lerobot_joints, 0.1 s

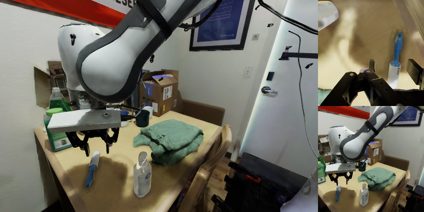R joints 7 24 21 -116 -21 140 74, 545 278 144, 8 -4 -100, 53 85 0, 52. Camera 189 407 424, 61 -72 -33, -75 -66 5
{"j1.pos": 7.3, "j2.pos": 24.2, "j3.pos": 21.5, "j4.pos": -116.1, "j5.pos": -21.0, "j6.pos": 140.1, "j7.pos": 73.7, "grip.pos": 60}

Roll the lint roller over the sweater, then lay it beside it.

{"j1.pos": 11.6, "j2.pos": 33.4, "j3.pos": 18.4, "j4.pos": -107.8, "j5.pos": -24.9, "j6.pos": 140.5, "j7.pos": 78.0, "grip.pos": 60}
